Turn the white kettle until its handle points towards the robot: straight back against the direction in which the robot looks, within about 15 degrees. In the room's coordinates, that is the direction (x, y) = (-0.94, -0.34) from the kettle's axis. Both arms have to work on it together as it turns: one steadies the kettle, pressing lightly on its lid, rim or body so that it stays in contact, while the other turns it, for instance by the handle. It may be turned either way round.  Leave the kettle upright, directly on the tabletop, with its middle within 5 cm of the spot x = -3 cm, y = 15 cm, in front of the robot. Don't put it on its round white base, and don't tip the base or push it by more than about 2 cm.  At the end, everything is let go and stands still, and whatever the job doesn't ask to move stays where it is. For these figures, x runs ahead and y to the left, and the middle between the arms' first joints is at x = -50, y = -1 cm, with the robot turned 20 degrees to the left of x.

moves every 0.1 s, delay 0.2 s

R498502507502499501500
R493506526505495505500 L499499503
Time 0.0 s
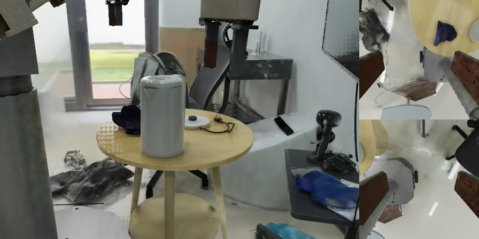C519 R527525398497600500542502409084 L442511574500600497546498411084

R485510551510490509500 L499499502
R476513573515487513500
R469513587519487515500 L500499502
R464510595522488516500 L500499502
R462505597522490517500
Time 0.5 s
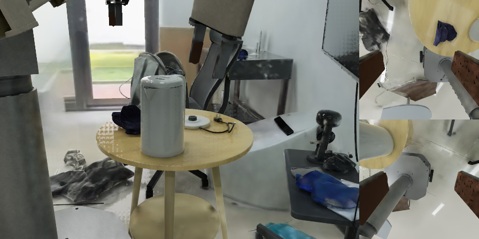C519 R517529430476594523553532422084 L442511573500600497546498411084

R463501593522493516500
R467498585520496514500
R473497571516498512500
R480497553512499509500
R488500529507500505500
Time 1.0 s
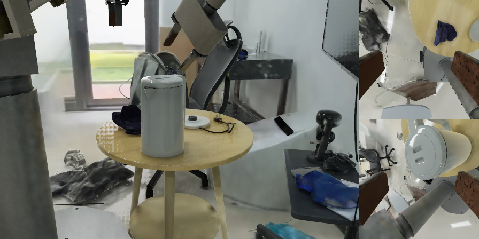C519 R499527480449567554545574450084 L441511574499600497546498411084

R494502509
R498502500
hold
hold
hold
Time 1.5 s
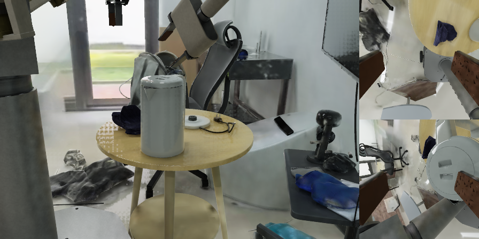C519 R496527487446561558541579455084 L441511574499600497546498411084

L501500500
L503501499500502500500
L505501498500505500500
L508500497500508500500
L512500496500510500500
L514501495500512500500
L516502493500514500500
L518502492500516500500
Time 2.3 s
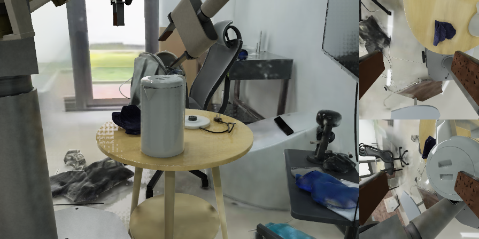C519 R496527487446561558541579455084 L446511572499600497531498405084

L520502491499517500500
L522503489499519500500
L523504488500520500500
L524505486500521500500
L526506485499523500500
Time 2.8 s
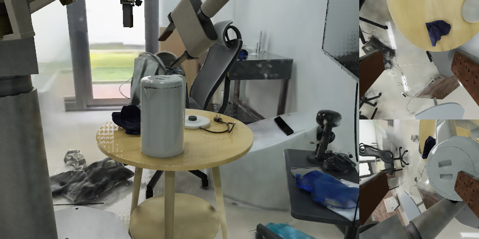C519 R496527487446561558541579455084 L457512567499600497496497400084

L526507483499524500500
L526507482499524500500
L527508480499525500500
L527510479499526499500
L526510477499526499500
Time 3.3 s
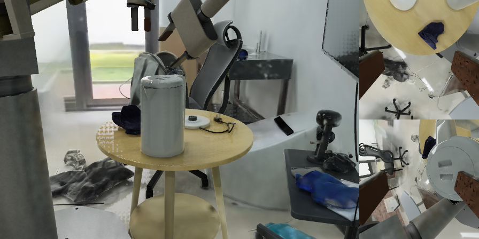C519 R496527487446561558541579455084 L472516558498600495450495413084

L525511476499526500500
L525512475499526500500
L524512474499526499500
L523513473499525499500
L521513473499525499500
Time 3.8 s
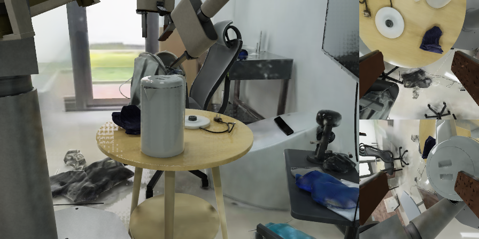C519 R496527487446561558541579455084 L486522546497600495414495450084

L520513473499525499500
L519513473499524500500
L517513473499523500500
L516513473498522499500
L514513474498521499500
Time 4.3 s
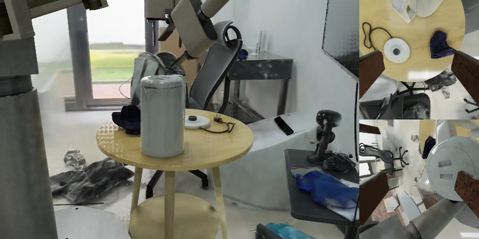C519 R496527487446561558541579455084 L496528532496600494400496495084

L512512475499519499500
L511511477499518499500
L509510479499517499500
L508509481499514499500
L507508483499512500500
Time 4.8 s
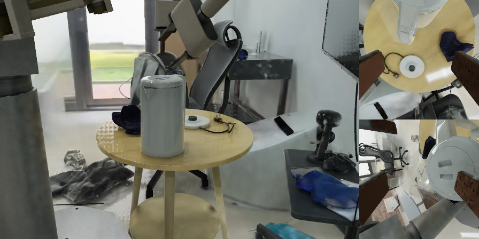C519 R496527487446561558541579455084 L503535519496600493405498532084

L505507485499511500500
L504506488499508499500
L503504492500505499500
L501502496500503500500
L500501498
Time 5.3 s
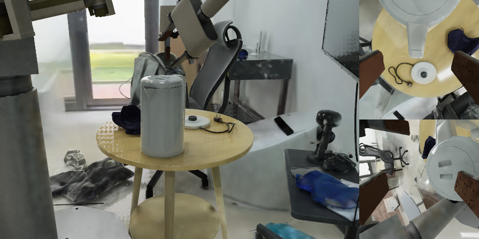C519 R496527487446561558541579455084 L506538512496600492413500549084

hold
hold
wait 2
R496501503500499500460 L501501501500501500466
R491502505500499500460 L501503501500502500466
R490505505500499500460 L501506501500501500488
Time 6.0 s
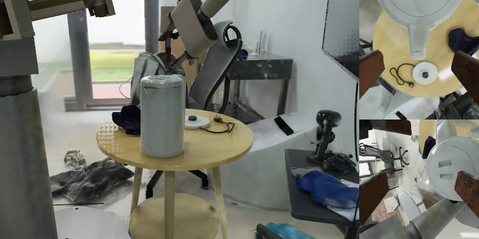C519 R496527488446561558541579455063 L506538512495600492413500550064

R491507504500499500460 L501509501500501500500
R493510503500499500469 L500512500
R494512503500500500486 L500513500
R496508502 L500509501500501500500
R498508500 L500509501
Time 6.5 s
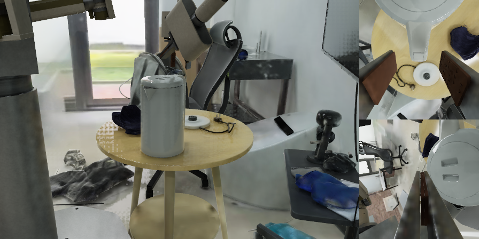C519 R492532490446561557542579456000 L506543512495600492414500552053

R500510500 L500512500
R500510500 L500512500
R499510500 L500511500
R499509500 L500509500
R500507500 L499508500
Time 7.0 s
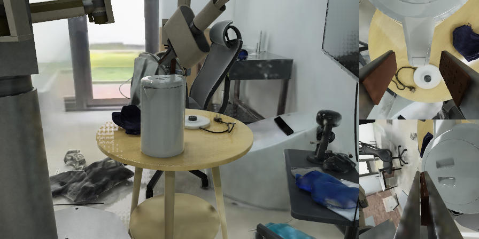C519 R492536490446561557542579455000 L507549512495600492415500553053

R500506500 L499507500
R500506500 L500507500
R500505500 L500506500
R500505500 L500506500
R500505500 L500505500
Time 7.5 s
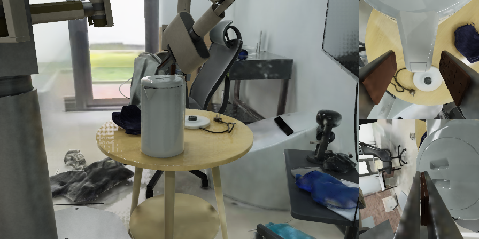C519 R491540490446561557542579455000 L506553512495600492415500553053

R499504500 L500505500
R500504500 L500504500
R500503500 L500503500
R500503500 L500504500
R500503500 L500503500
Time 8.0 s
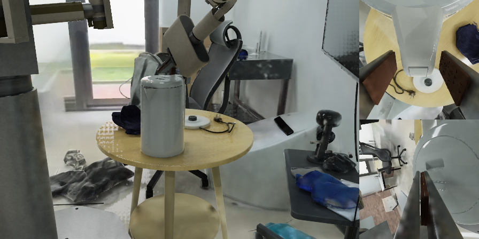C519 R491542490445561557542579455000 L506555512495600492415500553053

R499502500 L500503500
R500502500 L500503500
R500502500 L500502500
R500502500 L500502501
R500502500 L500502500
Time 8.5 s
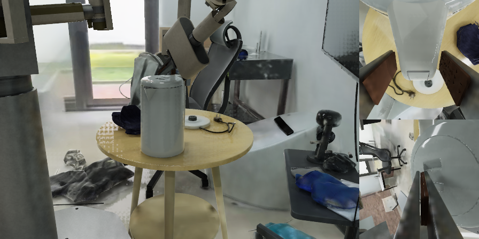C519 R491543490445561557542579455000 L506556512495600492415500553053

R500502500 L500502500
R500502500 L500503500
R500502500 L500503500
R499502500 L500502500
R500502500 L500502500
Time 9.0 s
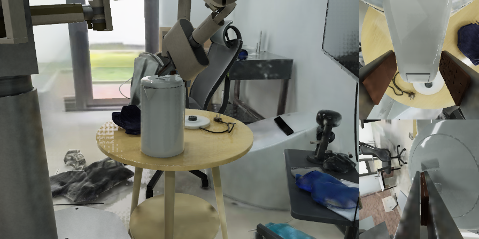C519 R491544490445561557542579455000 L506558512495600492415500553053

R500502500 L500502500
hold
hold
hold
hold
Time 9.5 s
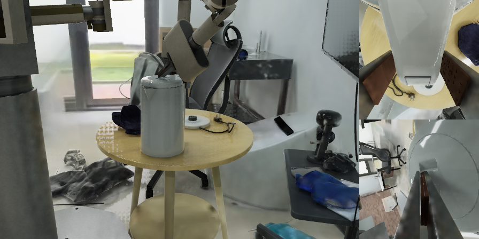C519 R491545490445561557542579455000 L506558512495600492415500553053

R500501500 L500500500500500500481
R500502501 L500500500500500500481
R500502501 L500500500500500500493
R500502501
R500502501
hold
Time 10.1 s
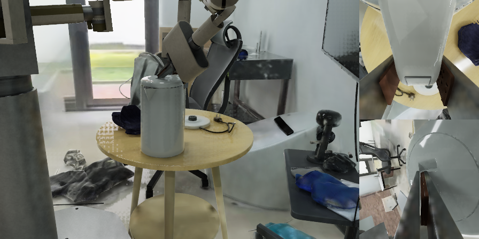C519 R491545490445561557542579456000 L507558512495600492415500553035

hold
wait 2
R500500501 L498500502500497500500
R501500501 L496500503500494500500
R502501501 L494500505500491500500
R503501501 L493500507500489500500
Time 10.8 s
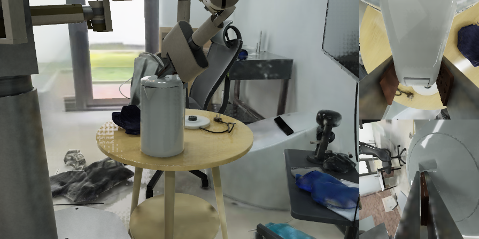C519 R491545491445561557542579456000 L506558513496600492412500548035

R504501501 L491500509500487500500
R504500502 L489500508500485500500
R504500502 L489500507500484500500
R504500502 L489500506500484500500
R504500502 L488500506500485500500
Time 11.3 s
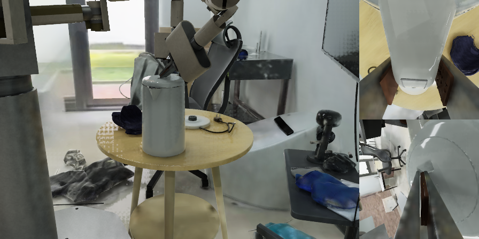C519 R493545492445561558542579456000 L501559516498600491403500523035

R503500502 L488500505500485500500
R503501502 L488500504500485500500
R504501502 L488500503500485500500
R504500502 L488500501500484500500
R504500501 L488500500500485500500
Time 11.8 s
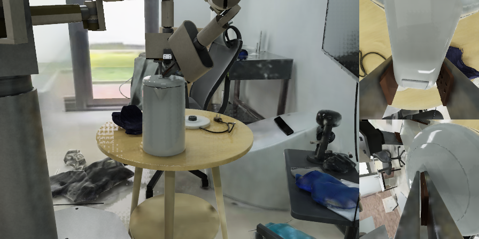C519 R495545493445561558542579456000 L495559518501600491400500492035

R504500501 L489500500500485500500
R504501502 L489500499500484500500
R504500502 L489500498500485500500
R504500501 L489500497500485500500
R504500501 L489500496500484500500
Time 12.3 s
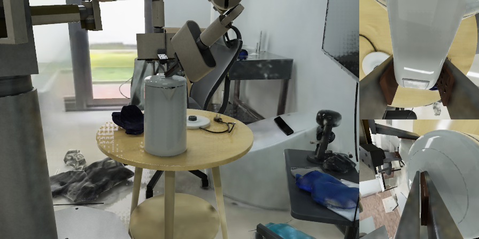C519 R497545494445561558542579456000 L488559517504600491407500463035

R504500502 L489500495500485500500
R504500502 L490500494500485500500
R504500502 L491500493500485501500
R503500501 L492500493500485500500
R503501501 L492500492500484500500
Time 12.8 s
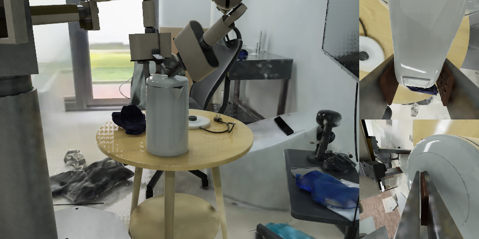C519 R499545495446561558542579456000 L483559514505600492423499437035

R504501502 L492500491500484500500
R504500502 L493500490500485500500
R503500502 L494500490500485500500
R503501502 L495500490500484500500
R504500501 L495500489500484500500
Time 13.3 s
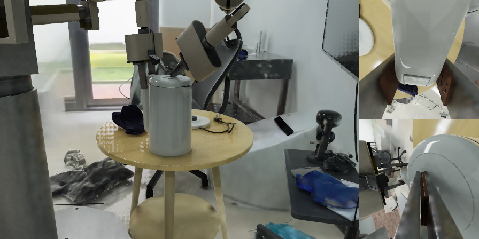C519 R501545496446561558542579456000 L479559509507600494446499416035

R503500501 L496500488500485500500
R503501502 L497500488500485500500
R503500502 L498500487500484500500
R503500502 L499500487500484500500
R504501502 L500500487500485500500
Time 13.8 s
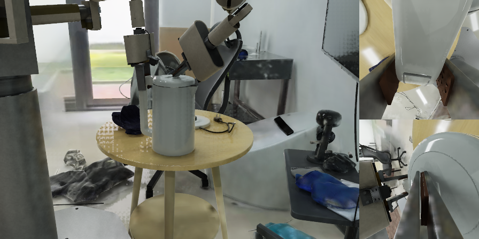C519 R502545497446561558542579456000 L477559503509600497474499403035

R504500502 L500500487500485500500
R503500502 L501500487500485500500
R503501502 L503500487500485500500
R503500502 L503500487500485500500
L502500492500491500500
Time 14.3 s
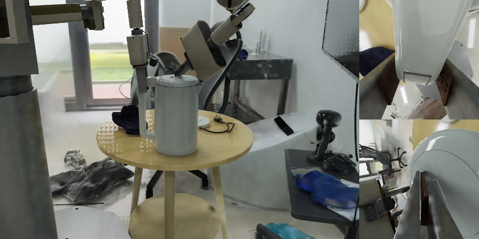C519 R504545498446561558542579456000 L477559496509600500504499400035

R501501501 L502500493500492500500
R502501501 L504500491500489500500
R502500501 L504500492500491500500
R502500501 L503500493500491500500
R502501501 L504500493500490500500
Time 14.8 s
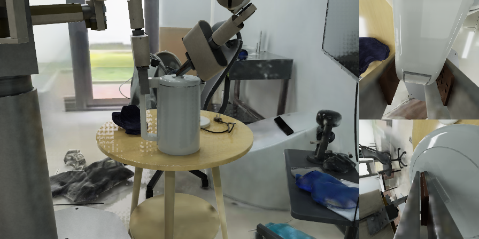C519 R505545498446561558542579456000 L479559492508600501523499403035

L504500493500491500500
R501500501 L503500494500493500500
L503500495500494500500
R501501501 L503500496500494500500
L503500496500494500500
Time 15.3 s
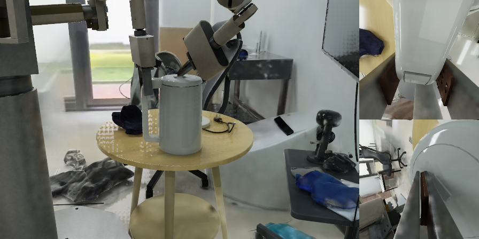C519 R506545499446561558542579456000 L481559488508600503537499407035

R501500500 L503500496500495500500
L503500496500495500500
R501501501 L503500497500495500500
L502500498500497500500
L501500498500498500500
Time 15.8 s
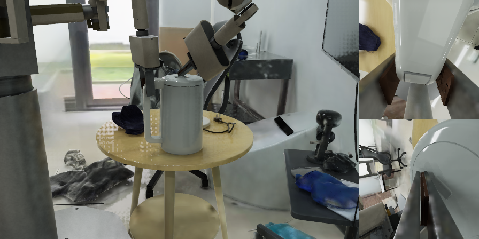C519 R506545499446561558542579456000 L482559486508600503546499411035

L501500498500497500500
L502499498500497500500
R501500500 L502500498500497500500
L502500499500497500500
L502500498500497500500
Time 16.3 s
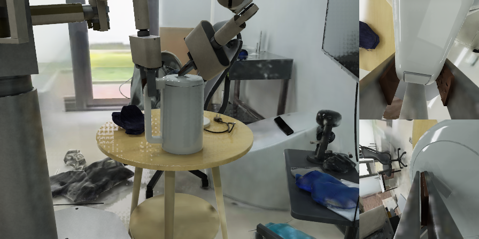C519 R507545499446561558542579456000 L483559486507600504550500413035

R501500501 L502500498500497500500
L501500499500497500500
L501500499500497500500
L502500498500497500500
L502500498500497500500
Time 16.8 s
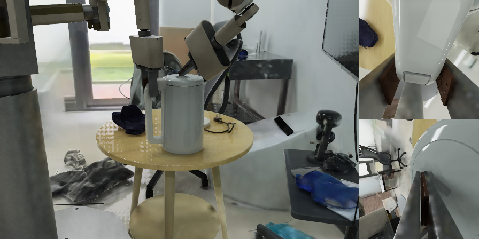C519 R507545500446561558542579456000 L484559485507600504554500416035

L502500498500497500500
R501500500
hold
hold
hold
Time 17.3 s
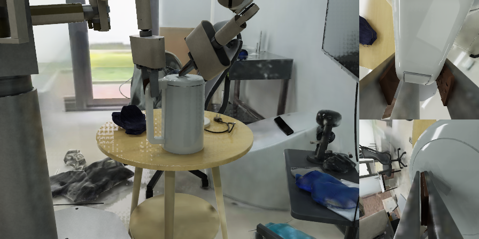C519 R507545500446561558542579456000 L484559484507600504557500418035

hold
R500498500 L500498500500499500540
R500496500 L500496500500499500540
R500491500 L500491500500501500528
R500487500 L500487500500501500510
R501486501 L500486500
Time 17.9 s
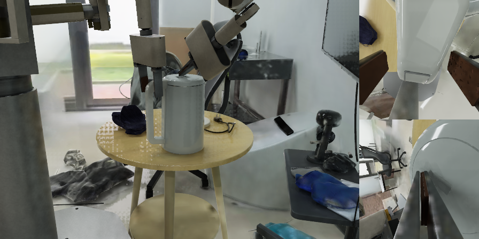C519 R507544500446561558542579456000 L485557484507600505558500418082

R501489501 L500489500
R501488499 L500489501
R502486498 L499487503
R503486498 L499487503
R503486498 L499487503
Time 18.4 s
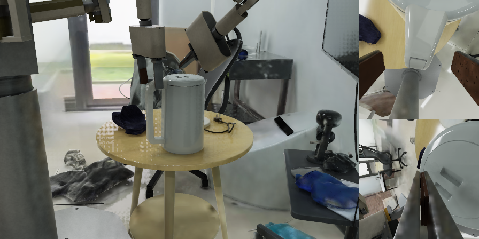C519 R507537499445561557542579456000 L484550484507600505558500418084

R503486498 L499486503
R502486498 L499486503
R503486497 L498487504
R505487496 L497488506
R506488496 L497488507
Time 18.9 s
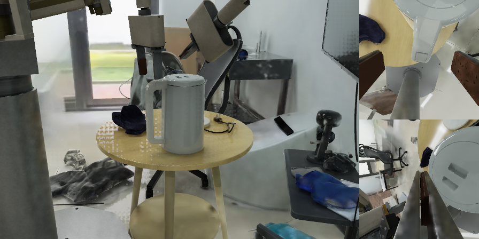C519 R508530498445561557542579456000 L484543486507600504558499418084

R505487496 L498488507
R505487495 L497488506
R505488496 L497489505
R506490495 L497490508
R507492492 L495492510
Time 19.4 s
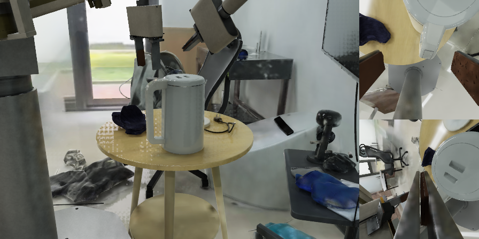C519 R511524496445561557542579456000 L482537489507600504558499418084

R509492492 L495492511
R506495496 L497495506
R502498499
hold
hold
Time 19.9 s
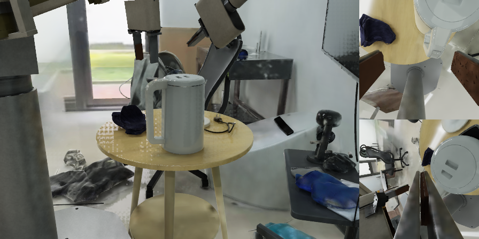C519 R514521493446561557542579456000 L480534493507600505558500418084

hold
hold
hold
hold
hold
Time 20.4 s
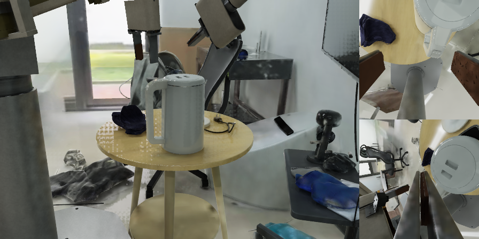C519 R514521493446561557542579456000 L480534493507600505557500418084

hold
hold
hold
hold
hold
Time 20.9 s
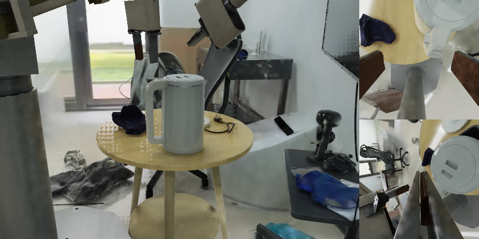C519 R514521493446561557542579456000 L480534493507600505557500418084

hold
hold
hold
hold
hold
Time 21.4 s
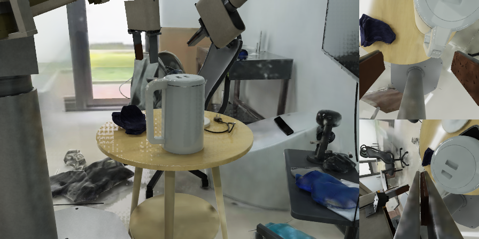C519 R514521493446561557542579456000 L480534493507600505557500418084

done
